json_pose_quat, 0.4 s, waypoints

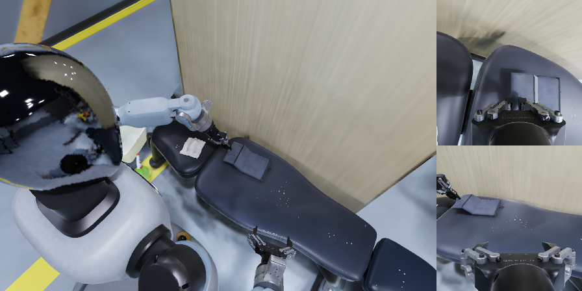R 295 -310 122, 78 26 -57, 30 -95 -3, 104. L 524 25 46, 28 -48 -83, 17 -83 53, 12. Camera -4 -303 964, 46 34 -82, 60 -80 0
{"right": {"position": [0.295, -0.310, 0.122], "rotation": [0.084, -0.878, -0.127, -0.454], "gripper": 0.104}, "left": {"position": [0.524, 0.025, 0.046], "rotation": [0.266, 0.950, 0.119, 0.112], "gripper": 0.012}}

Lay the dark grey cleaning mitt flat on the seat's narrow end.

{"left": {"position": [0.517, 0.074, 0.208], "rotation": [0.345, 0.907, 0.188, 0.154], "gripper": 0.000}}
